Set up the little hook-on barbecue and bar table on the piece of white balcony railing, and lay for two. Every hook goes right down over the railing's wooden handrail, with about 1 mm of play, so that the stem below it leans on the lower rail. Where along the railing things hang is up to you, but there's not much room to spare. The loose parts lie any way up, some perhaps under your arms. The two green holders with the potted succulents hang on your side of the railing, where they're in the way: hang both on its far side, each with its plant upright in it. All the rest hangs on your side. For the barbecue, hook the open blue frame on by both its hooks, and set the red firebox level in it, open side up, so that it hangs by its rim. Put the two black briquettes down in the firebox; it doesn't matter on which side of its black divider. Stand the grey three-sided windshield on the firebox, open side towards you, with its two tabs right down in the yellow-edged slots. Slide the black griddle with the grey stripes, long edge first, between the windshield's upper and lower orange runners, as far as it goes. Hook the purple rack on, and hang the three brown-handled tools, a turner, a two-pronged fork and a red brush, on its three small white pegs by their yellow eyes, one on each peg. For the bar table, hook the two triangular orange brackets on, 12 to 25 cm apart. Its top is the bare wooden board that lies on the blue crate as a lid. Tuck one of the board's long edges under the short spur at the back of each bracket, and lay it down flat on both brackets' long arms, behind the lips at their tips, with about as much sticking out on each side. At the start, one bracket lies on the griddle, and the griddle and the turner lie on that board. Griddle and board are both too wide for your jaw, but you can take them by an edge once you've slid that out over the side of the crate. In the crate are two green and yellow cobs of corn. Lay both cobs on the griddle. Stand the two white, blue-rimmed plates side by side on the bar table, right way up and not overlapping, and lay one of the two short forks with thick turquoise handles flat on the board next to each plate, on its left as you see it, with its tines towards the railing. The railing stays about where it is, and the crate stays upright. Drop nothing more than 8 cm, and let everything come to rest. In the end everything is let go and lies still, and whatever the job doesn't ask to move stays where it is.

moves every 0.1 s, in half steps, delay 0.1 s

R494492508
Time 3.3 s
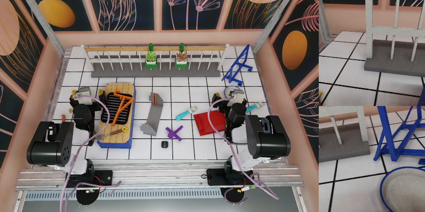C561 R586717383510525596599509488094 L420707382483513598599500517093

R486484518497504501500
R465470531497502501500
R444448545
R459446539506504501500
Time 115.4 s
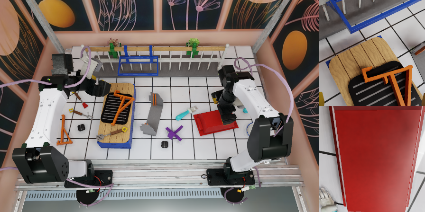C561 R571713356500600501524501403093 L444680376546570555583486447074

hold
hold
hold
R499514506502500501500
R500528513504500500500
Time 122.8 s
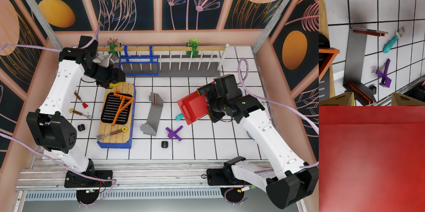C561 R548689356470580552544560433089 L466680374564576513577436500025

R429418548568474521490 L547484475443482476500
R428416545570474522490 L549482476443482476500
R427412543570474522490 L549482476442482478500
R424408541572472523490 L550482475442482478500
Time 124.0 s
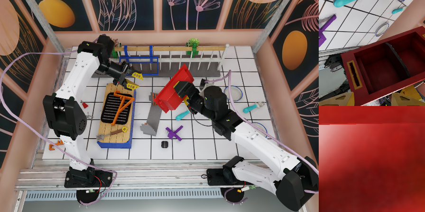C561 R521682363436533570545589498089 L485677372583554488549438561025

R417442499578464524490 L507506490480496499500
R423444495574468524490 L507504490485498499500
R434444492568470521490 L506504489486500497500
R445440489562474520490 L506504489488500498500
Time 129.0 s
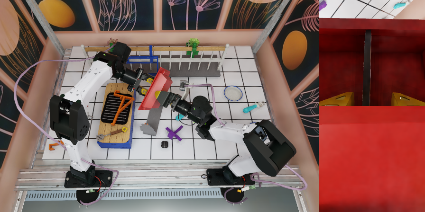C561 R503685365419501558534582546089 L499683368585551484546444568025

L510526503501500503500
L509522505
L505520507
L503516511
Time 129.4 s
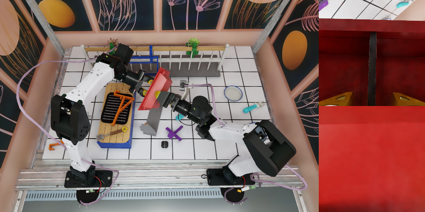C561 R503685365419501558534582546089 L500685367584551483547445569025

L501512512
L501510512
L501512512
L499512511
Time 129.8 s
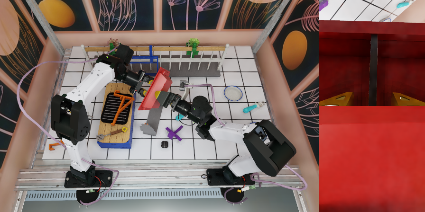C561 R503685365419501558534582546089 L500685367585551483547445569025

L500510509
L499508506
L500506504
L501504503
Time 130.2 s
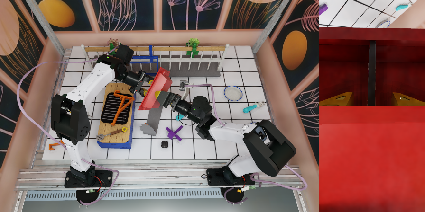C561 R503685365419501558534582546089 L500686367584551484547444568025

hold
hold
hold
L500502500497500501475
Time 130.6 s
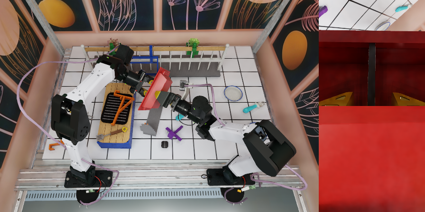C561 R503685365419501558534582546089 L500686368584552485547443568025

L500502500497500501475
L500500500497500501491
hold
hold
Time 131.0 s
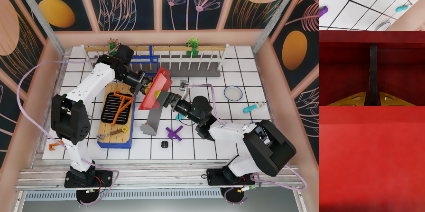C561 R503685365419501558534582545089 L500686368584552485547443568005

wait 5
R500500500500498500514
R500500500500498500505
hold
hold
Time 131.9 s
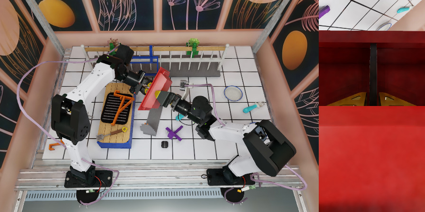C561 R503685365419501558534582546093 L500686368583553484547446569005

L502498501
L502498501
L502498501
hold
hold
L502498501
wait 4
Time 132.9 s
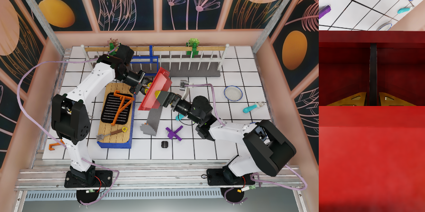C561 R503685365419501558533582546093 L500687368583553484547446569005

hold
R509498496 L502498501
R516494491
R529502484497502496500
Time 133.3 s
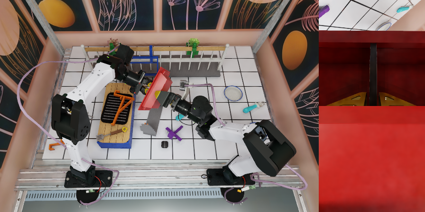C561 R503685364418501557533582546093 L500686368584552484547445569005

R541510479494502494500
R548514474494502494500
R550520470494502494500 L496506498
R538524471494502494500 L493492496502500508496
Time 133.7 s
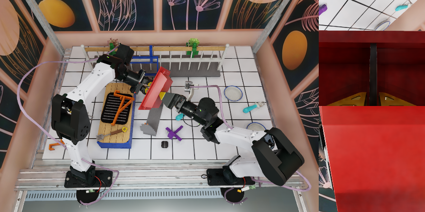C561 R508683361418500557532582547093 L501686368584551484547444568005

R528520474496502495500 L489476494505498512496
R516518486 L482458495510498519496
R511520492496502495500 L474442493516496525496
R508522498494502494500 L466430491525496529496
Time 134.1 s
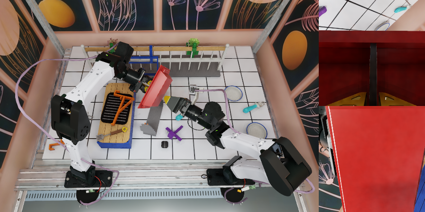C561 R511682357418499557532582548093 L500682369583554487548442566005

R509522500494504494500 L460430490529496536496
R509520500496504495500 L457438495534496539496
R509520500496504495500 L458446502536498542496
R508516502495504497500 L458470511535498544496
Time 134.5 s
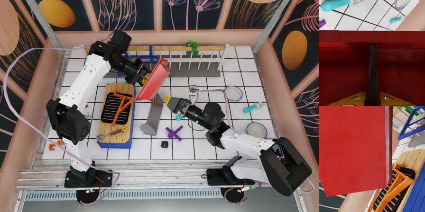C561 R511684357417500556532582547093 L497671371576565498554438556005

R507508504 L459486521535500546496
R505502503 L460508533534500547496
L460518540533500549496
L461520543534500550496
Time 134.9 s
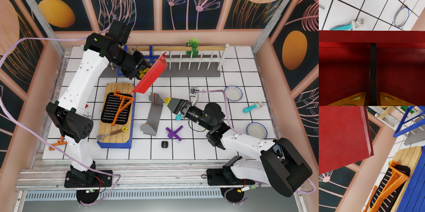C561 R512685357418502557533582546093 L494666375566575510565437543005

L463514544537500549496
L467510546540502549496
L467508548542502549496
L470504556542500548496
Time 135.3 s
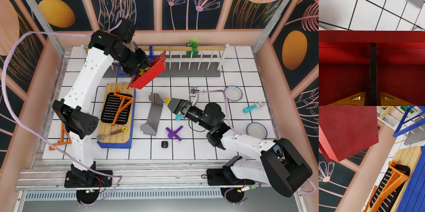C561 R512685357418502557533582546093 L491668382552583522577444531005

L472502560545500547496
L473502567548500546496
L475500573550500547496
L471510584550500547496
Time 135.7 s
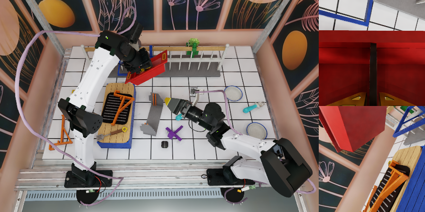C561 R512685357418502557533582546093 L490670386539587531586454520005

L465526590546500550496
L454534598544500549496
L449538604542498549496
L455524589537496540496
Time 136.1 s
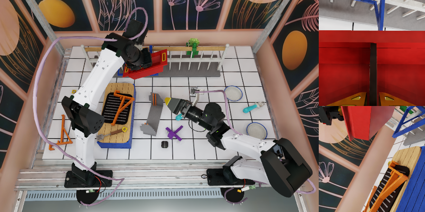C561 R512685357418502557534582546093 L488675396524586545595470507005

L452520590537494538496
L441522593536492535496
L440520590534490534496
L440528586532490533496
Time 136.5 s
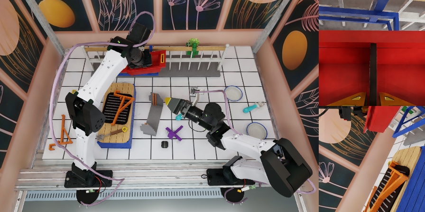C561 R512685357418502557533583545093 L485682405515584552598482500005

L447528578530490529496
L457518563528490524496
L464512554525490520496
L471508546523488517496
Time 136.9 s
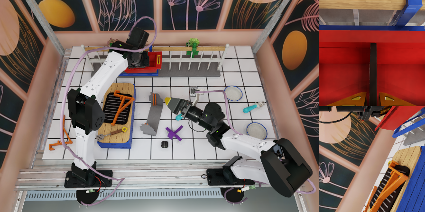C561 R512685357418502557533583545093 L481689412508582557600492497005

L472510539520488513496
L472506535518488512496
L472506531516486513496
L471500528514486512496
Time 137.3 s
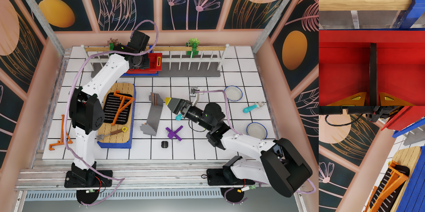C561 R512685357418502557533583545093 L481693414507581558600494496005

L471502525514486512496
L471508521512486511496
L470512518510486512496
L470512513508486511496
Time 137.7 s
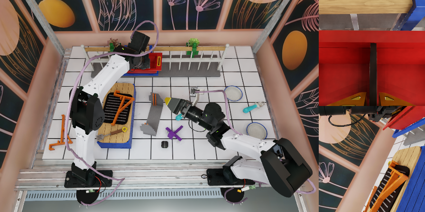C561 R512685357418502557533583545093 L481694415507580560600494496005

L469508511505486512496
L468506508505486512496
L468506508505486512496
L468506508505486512496
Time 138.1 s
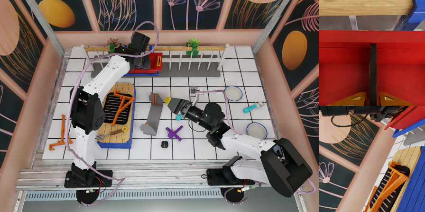C561 R512685357418502557533583545093 L481695416507579561600494496005

L468506508505486512496
L469504506503486511496
L473502504502488508496
L478500504502492508496
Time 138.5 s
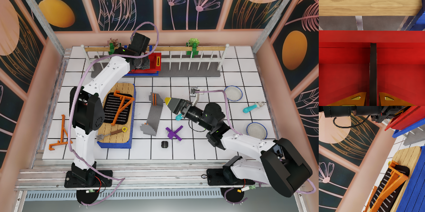C561 R512685357418502557533583545093 L480696416505579562600496498005

L485498503502494505496
L492494502
L499492502
L502492501
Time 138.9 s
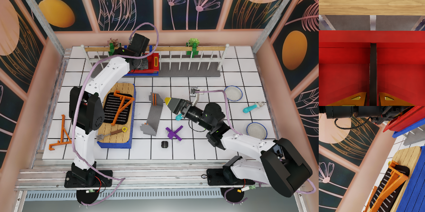C561 R512685357418502557533583545093 L477696416499578562600500501005

L504492502
L504492502
L505492503
L504492502
L503492504
L504492502
L504492502
L504494502
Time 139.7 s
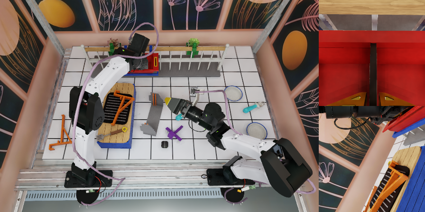C561 R512685357418502557533583545093 L477696416499579562600500502005

L504496502
L504498502
hold
hold
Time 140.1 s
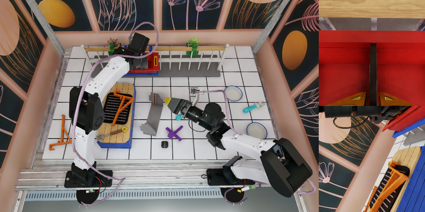C561 R512685357418502557533583545093 L477695416499578562600500502005

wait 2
L499508502
L498514504
L495526504
L494536508500502500496
L494538508
L496540507
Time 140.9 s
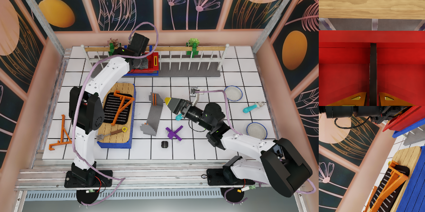C561 R512685357418502557533583545093 L476697417499578562600500502005

L501536507
L503536506
L502536505
L502538505
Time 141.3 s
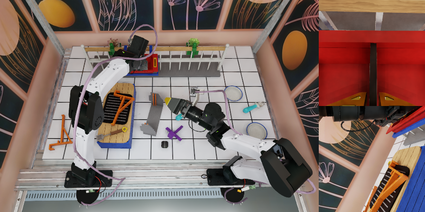C561 R512685357418502557533583545093 L476700417499578563600499503005

L501540503
L501540503
L499536502
L500532500
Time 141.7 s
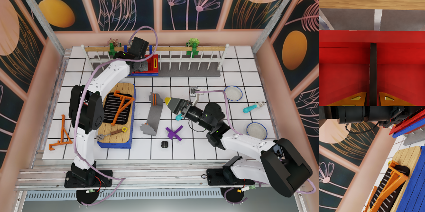C561 R512685357418502557533583545093 L476702418499577563600499502005

L500526500
L500524500
L500522500
L500522500
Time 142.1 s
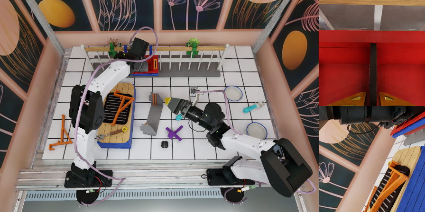C561 R512685357418502557533583545093 L476703418499578563600499502005

L498518499
L498514499
L499514497
L499514497
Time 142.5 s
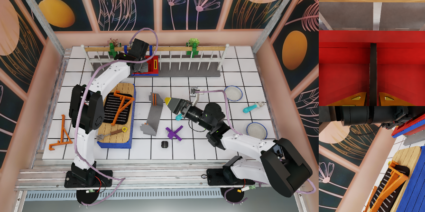C561 R512685357418502557533583545093 L476704418499577563600500501005

L501508498
L500502500
L500500500500500500533
L500502500500500500533
L499502497498500499522
L498506495
L498508492
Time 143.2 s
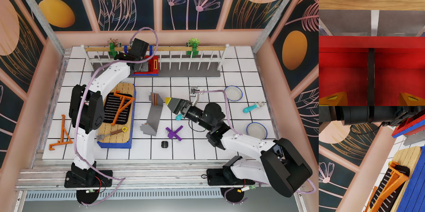C561 R512685357418502557533583545093 L477703419500576565600499501036

L498508492
L498508492
L498506492
L497506494
L497506494
L497506494
L497506494
L497502496
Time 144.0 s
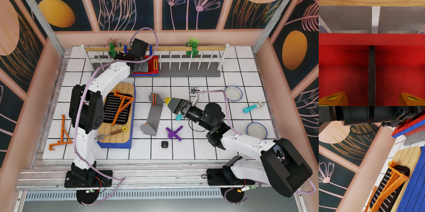C561 R512685357418502557533583545093 L477703419500577564600499501036

L499502497
hold
hold
hold
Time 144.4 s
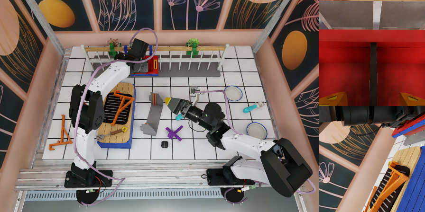C561 R512685357418502557533583545093 L476704418500578563600500501036

L500488496
L499476488
L499458481503500499500
L500438475
L501420469508498498500
L501402464509498496500
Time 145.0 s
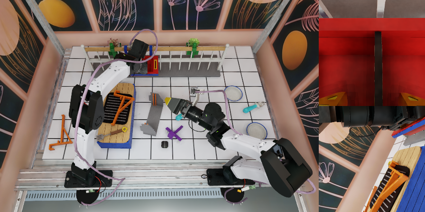C561 R512685357418502557533583545093 L475705416498580560600501501036

L494392460511498497500
L492390460512498495500
L471412453505498496529
L451434447500496496529
